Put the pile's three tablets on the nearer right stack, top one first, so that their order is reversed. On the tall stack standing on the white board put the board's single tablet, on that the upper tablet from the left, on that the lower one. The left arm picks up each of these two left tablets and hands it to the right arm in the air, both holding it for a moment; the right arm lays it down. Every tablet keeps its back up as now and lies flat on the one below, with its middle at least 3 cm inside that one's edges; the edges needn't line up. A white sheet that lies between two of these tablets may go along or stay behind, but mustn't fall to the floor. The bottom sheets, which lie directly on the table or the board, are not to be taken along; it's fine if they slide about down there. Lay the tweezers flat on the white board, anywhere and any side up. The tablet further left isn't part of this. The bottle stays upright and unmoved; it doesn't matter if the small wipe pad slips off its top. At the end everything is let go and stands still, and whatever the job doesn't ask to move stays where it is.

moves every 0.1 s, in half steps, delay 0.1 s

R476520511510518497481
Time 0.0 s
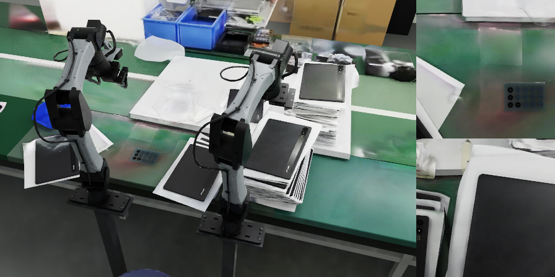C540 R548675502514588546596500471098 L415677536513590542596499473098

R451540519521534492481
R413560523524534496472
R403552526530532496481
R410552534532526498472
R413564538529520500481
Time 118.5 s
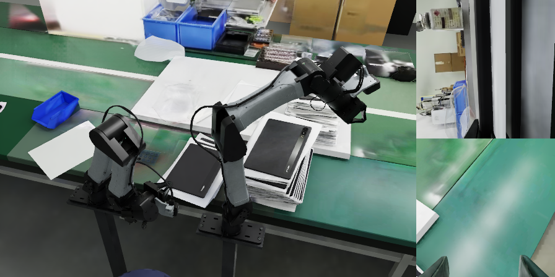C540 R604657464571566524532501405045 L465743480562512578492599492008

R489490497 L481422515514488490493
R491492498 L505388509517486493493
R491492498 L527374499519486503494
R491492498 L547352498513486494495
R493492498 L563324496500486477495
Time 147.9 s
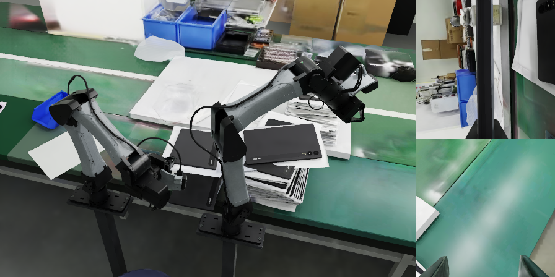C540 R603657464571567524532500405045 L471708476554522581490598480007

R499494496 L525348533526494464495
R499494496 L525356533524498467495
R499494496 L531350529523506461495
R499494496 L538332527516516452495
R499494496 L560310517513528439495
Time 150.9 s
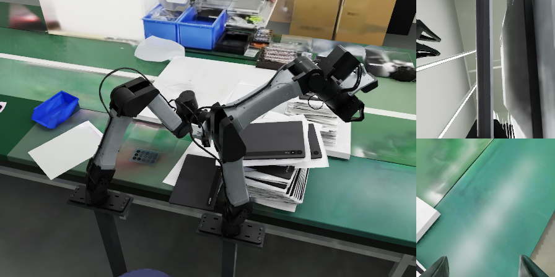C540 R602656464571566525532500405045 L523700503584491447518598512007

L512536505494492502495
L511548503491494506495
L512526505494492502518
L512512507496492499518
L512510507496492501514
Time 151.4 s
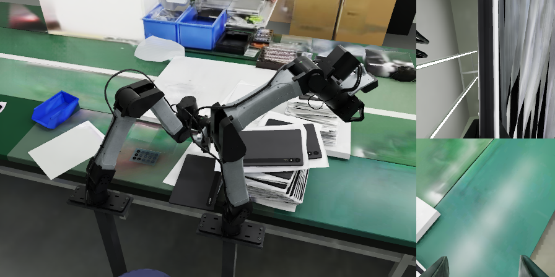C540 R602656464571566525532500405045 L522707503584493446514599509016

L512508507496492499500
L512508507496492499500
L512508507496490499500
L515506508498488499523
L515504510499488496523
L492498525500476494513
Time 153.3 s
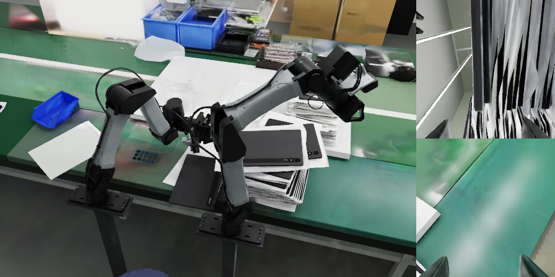C540 R602656464571566525532501405045 L512710509591494460511599510046

L511490510499490496500
L511490510501490496500
L511490510501492496500
L510492508501492496500
L510490508501492496500
L510490508501492496500
L510492508501492496500
L510492508501492496500
L511492510501492496500
L509490510501492496500
L522504537465466518500
L536516565432442539500
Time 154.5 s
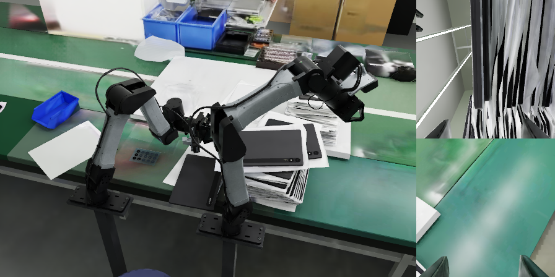C540 R602656464571566525532501405045 L513710510592494462510599509046

L534522574418428549500
L525524570420426550500
L505540565425426551500
L488558563427424553500
L467568554432420554500
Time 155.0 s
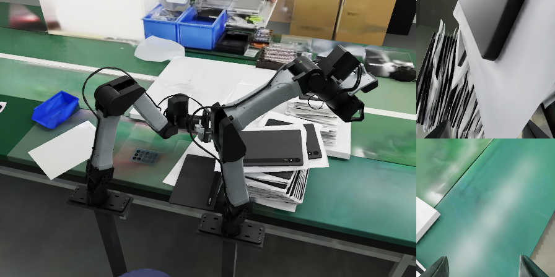C540 R602656464571566525532501405045 L517711519599511495488594469046

L450570546438418554500
L427570536444416554495
L409570533451414557495
L384568525459412556500
L366566517466410559500
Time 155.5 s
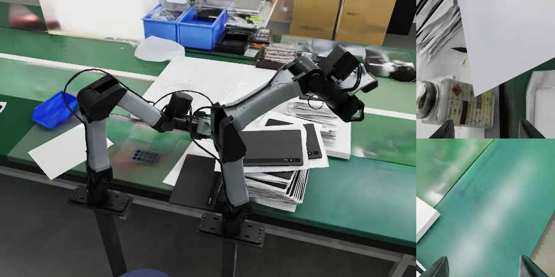C540 R602656464571566525532501405045 L507720525585545528484572433042

L337556509477408562500
L317546504484406564500
L300524494498408563500
L291504485508410560500
L306492473517420556495
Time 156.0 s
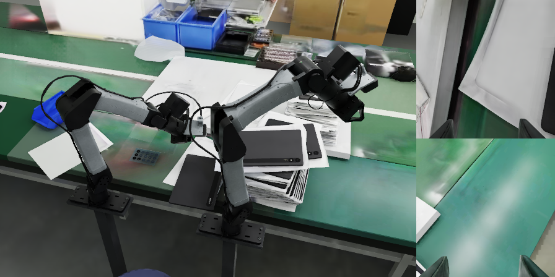C540 R602656464571566525532501405045 L477725524538574555500559420042

L327486465522430550495
L370502454525446545500
L401514446523458541500
L446516438526472528500
L480512435527480517500
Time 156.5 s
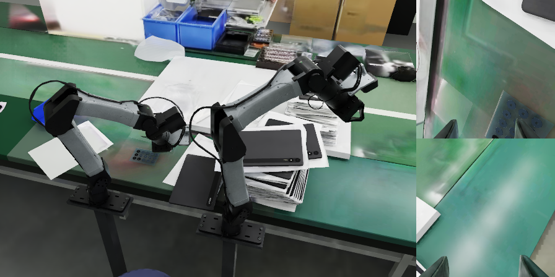C540 R602656464571566525532501405045 L459725511505575566504566425037

L501524411536496511500
L512534389542510509500
L515528370551528499500
L509522365558536491500
L499512364559552480500
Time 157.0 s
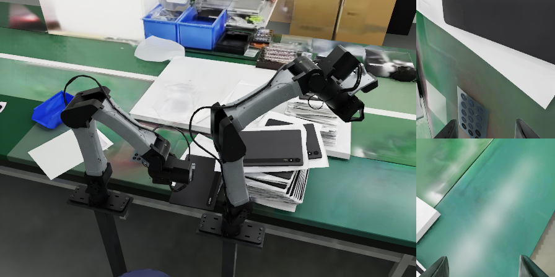C540 R602656464571566525532501405045 L463734486510565575487576436037

L498506362557564472500
L494498392546558471500
L492494423539550475500
L499496467525528477500
L506502490516516481500
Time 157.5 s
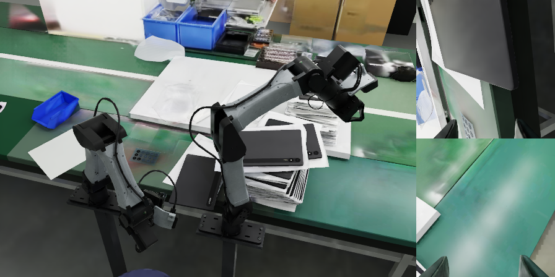C540 R602656464571566525532501405045 L460741458546544577474590465037

L509498504510508485500
L510492506511508489500
L511484503510508491500
L513478503511508493500
L511478503512508493500
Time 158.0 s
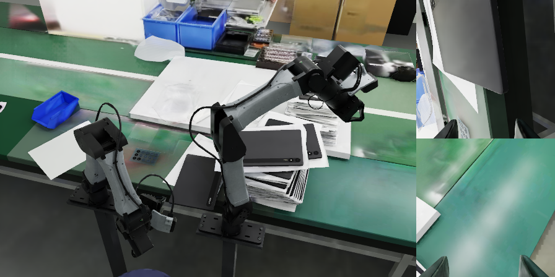C540 R602656464571566525532501405045 L460743458547543577477590464037

L511478503512508493500
L511478503512508493500
L511480503512508493500
L511478503512508493500
L511482501511508495500
L509482502512508497500
L509484502512506497500
L509484502510506497500
L509484502510506497500
L507484502510506497500
L507484502510506497500
L507484502510506497500
L507484502510506497500
L509484502510506497500
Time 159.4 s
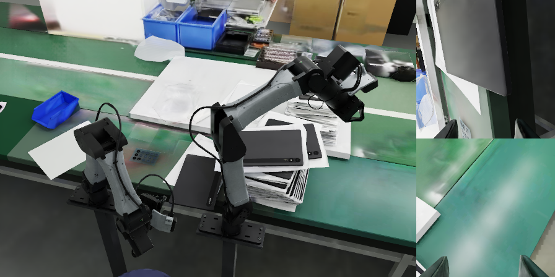C540 R602656464571566525532501405045 L461742458548542577478591465037

L507486502509506495500
L506490500507506496500
L504492501505504497500
L502494501
L502496501
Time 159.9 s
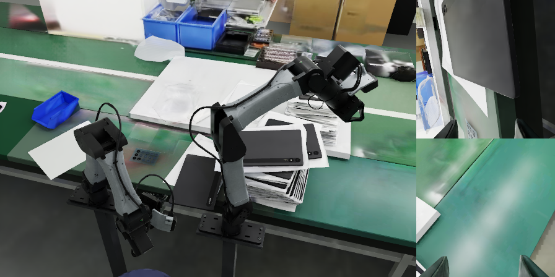C540 R602656464571566525532501405045 L462741458550539577478592467037

L502496501
hold
hold
hold
hold
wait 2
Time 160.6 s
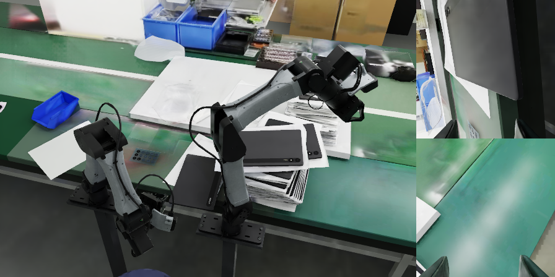C540 R602656464571566525532501405045 L462740458551538577479593468037

hold
hold
hold
L505512503511500489500
L512522505522502473500
L516540506530504473500
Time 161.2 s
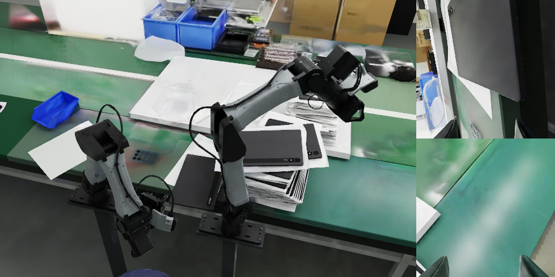C540 R602656464571566525532501405045 L462741459551533579481594473037

L519548503529506476500
L524540506521506480500
L526530512519506485500
L531520523507506488500
L536518534498504492500
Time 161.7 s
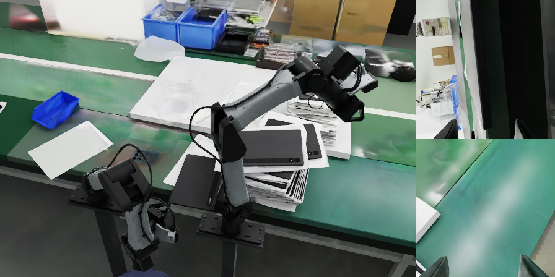C540 R602656464571566525532501405045 L466751461557512581489599493037

L527506547495498495500
L522494552495494495500
L518490530497496495500
L517494508497498495500
L511496495498502499481
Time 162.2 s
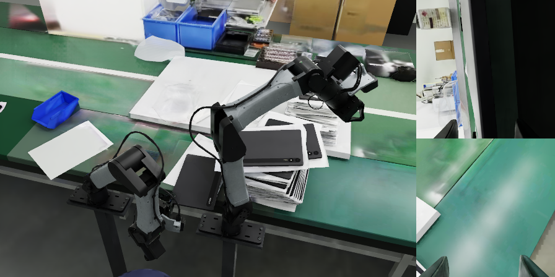C540 R602656464571566525532501405045 L468752471554511583490599493037

L505494495498500501481
L503490495499500502472
L503486495498500501482
L503482497496498501492
L499482498494496502493
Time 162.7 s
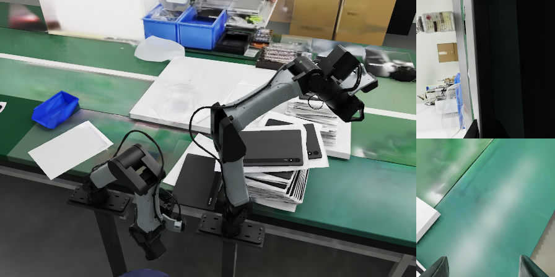C540 R602656464571566525532501405045 L469751471556509583491599495008

L499482498494496502493
L498484499495496503493
L498490501497496503494
L496496501497496503494
L498504499495496503494
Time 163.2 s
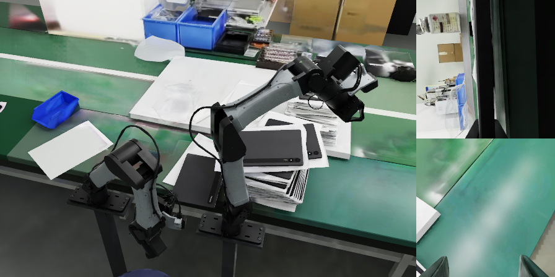C540 R602656464571566525532501405045 L469747471556509582492600495007

L501508496494496502494
L501508496492496502495
L501508498492496502495
L501508498492494502495
L501508496492494502495
L501508496492496502495
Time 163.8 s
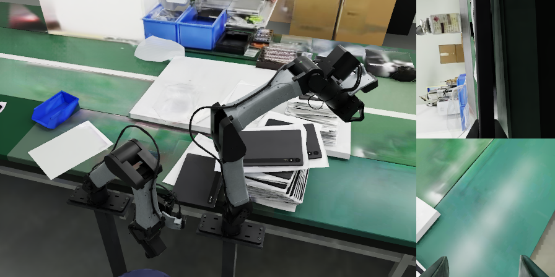C540 R602656464571566525532501405045 L469747471556509582492600495007

L501508496492494502495
L501508496492494502495
L501508496492494502495
L501508496492494502495
L501510496492494502495
L501510496492494500495
L501510496492494500495
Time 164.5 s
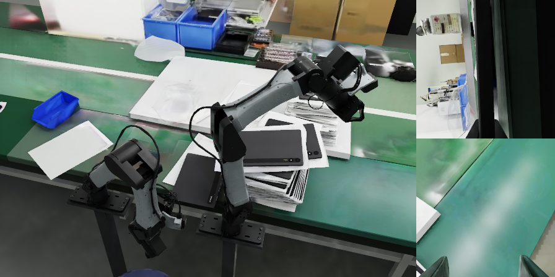C540 R602656464571566525532501405045 L469747471556509582491600496006

L501510498492494502495
L499510498492494502495
L499510498492494502495
L507450496501504498495
L514388496511512495495
L507350525516502506495
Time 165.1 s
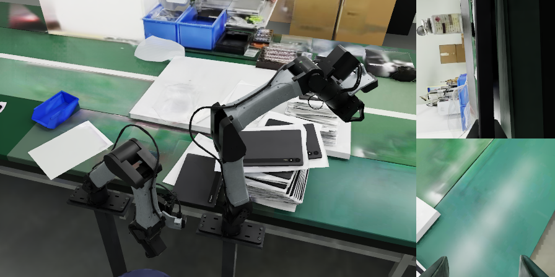C540 R602656464571566525532501405045 L470745471557508582493600495006

L499338556524488519496
L495350580520480513496
L492366585514476507496
L495370580510476497496
L500364577508476492496
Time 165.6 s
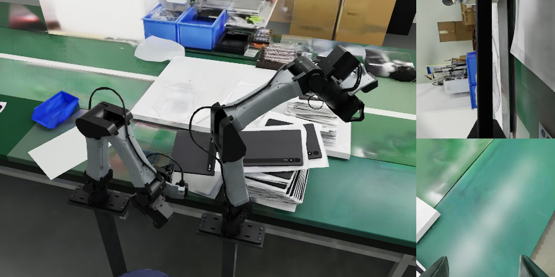C540 R602656464571566525532501405045 L468720483543510590492599492005

L501362572508476485496
L504358567509478479496
L503356564512478474496
L499352565513478470496
L504356563514486467496
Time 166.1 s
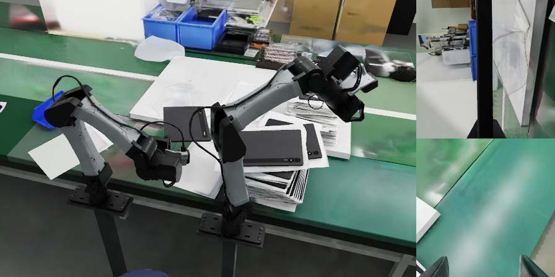C540 R602656464571566525532501405045 L464702497526513596496599488005

L510360560513494465496
L518360553517508462496
L526346557520518457496
L556316553522534442496
L585286546525548429496
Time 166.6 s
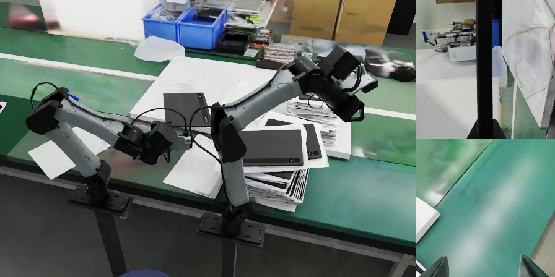C540 R602656464571566525532501405045 L467694505525511596495599490005

L619266528530566418496
L647256508531582409496
L661246484537592405496
L659238461541598404496
L634240443544596408496
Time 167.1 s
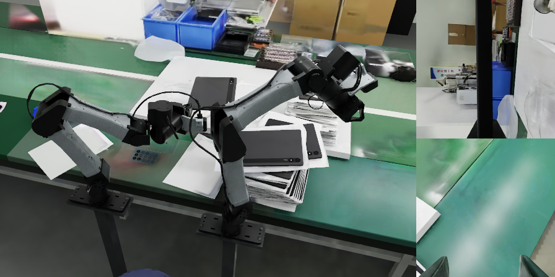C540 R602656464571566525532501405045 L488682513553505585505599491005

L612240437548594408496
L588244435551590412496
L571244431553586413496
L548254425558586416496
L532260419561586419496
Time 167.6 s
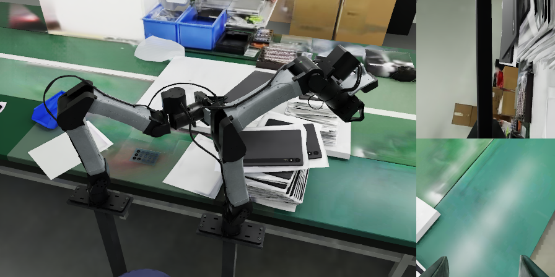C540 R602656464571566525532501405045 L517673509588493547513599491005

L518280421564586423496
L511296425565584427496
L502322431567584432496
L496346437566584439496
L486374446567582447496
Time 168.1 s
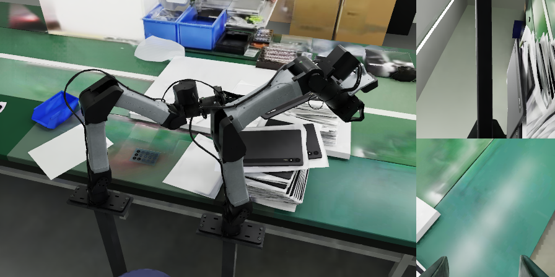C540 R602656464571566525532501405045 L530673507599485507515599493005

L481398453568582453496
L467430469566578460496
L458460482563574466496
L448482497559564472496
L447498510553554475496
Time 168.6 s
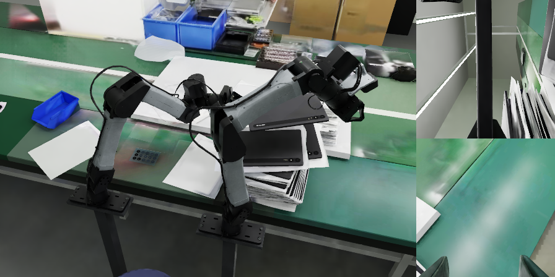C540 R602656464571566525532501405045 L534682511592487463514599498005

L451496509547540475496
L458492507543530474496
L465492495536522474496
L474492488532516473496
L482478486530508471496
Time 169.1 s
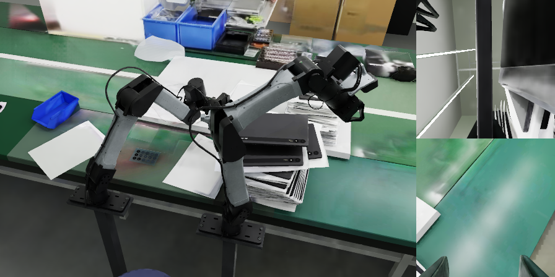C540 R602656464571566525532501405045 L529697516583493445510599502005

L487466489529504469496
L487476489524506475496
L486496487520508482496
L483516484514512490496
L483524482511514495496
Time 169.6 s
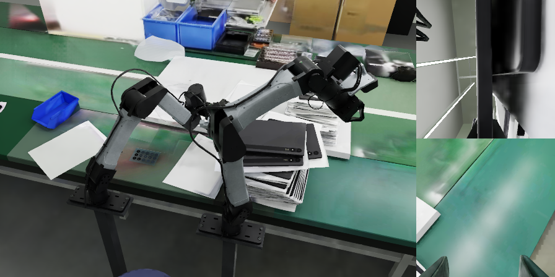C540 R602656464571566525532501405045 L529703515581493442512599504005

L483518482510514497519
L483514484508512498519
L484508486506512498515
L486504487507510496500
L487502489509508495500
